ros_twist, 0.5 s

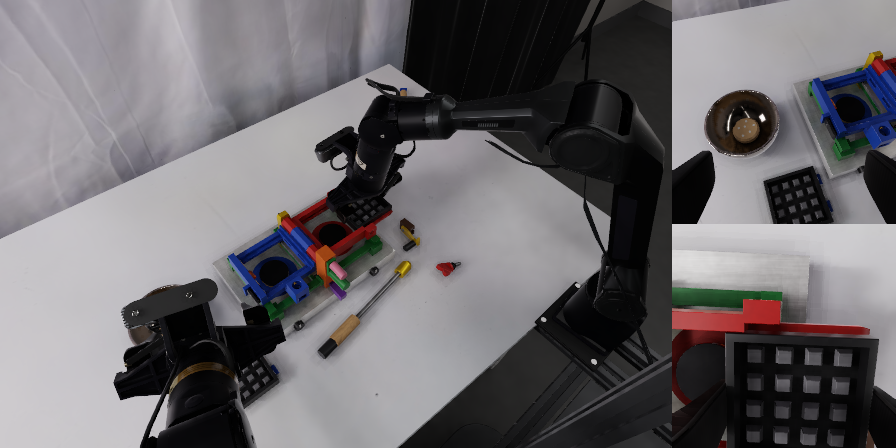R 389 -124 81, 17 -1 -99, 4 -100 1, 84. L 260 224 228, 75 -19 -64, -27 -96 -3, 93. Camera 0 227 697, 49 -37 -79, -60 -80 0

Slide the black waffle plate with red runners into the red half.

right_twist: {linear: {x: -0.003, y: 0.033, z: 0.000}, angular: {x: 0.01, y: -0.01, z: 0.00}}
right_gripper: {position: 0.069}
left_twist: {linear: {x: 0.000, y: 0.000, z: 0.000}, angular: {x: 0.00, y: 0.00, z: 0.00}}
left_gripper: {position: 0.092}
